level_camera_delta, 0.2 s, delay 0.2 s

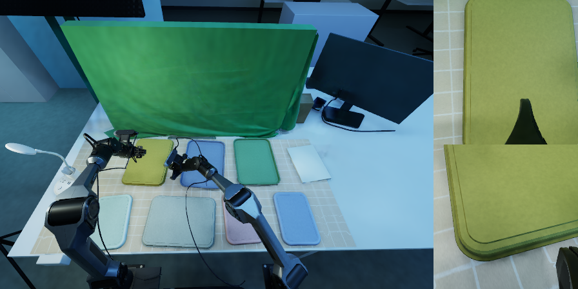R -219 818 505, -71 64 30, 34 -6 94, 0. L -363 712 517, 8 86 50, 100 -7 -5, 51. Camera 870, 2 78 63, 100 -2 0

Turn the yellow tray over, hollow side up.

R492497504494511501500 L454546504494504486503
